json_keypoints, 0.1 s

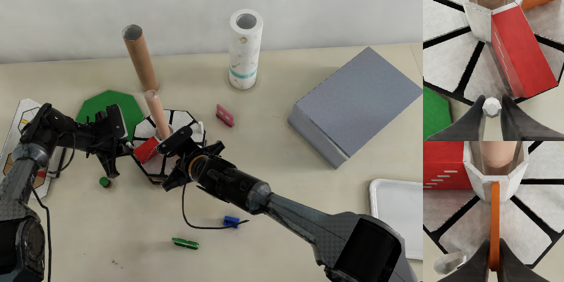R 336 84 121, 44 32 -84, 59 -81 0, 6. L 377 225 120, 13 -48 -87, -97 -26 0, 13. Camera 70 22 865, 39 0 -92, -5 -100 -2
{"right": {"points": [282.7, 45.5, 221.3, 328.2, 94.3, 120.7, 343.4, 73.3, 120.8]}, "left": {"points": [361.1, 282.8, 224.3, 361.1, 220.7, 120.3, 392.7, 229.1, 120.4]}}

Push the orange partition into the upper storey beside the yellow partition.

{"right": {"points": [282.6, 45.5, 221.3, 328.7, 93.4, 120.8, 342.7, 74.1, 120.8]}, "left": {"points": [360.7, 282.7, 224.2, 366.8, 222.2, 120.2, 386.2, 227.4, 120.3]}}
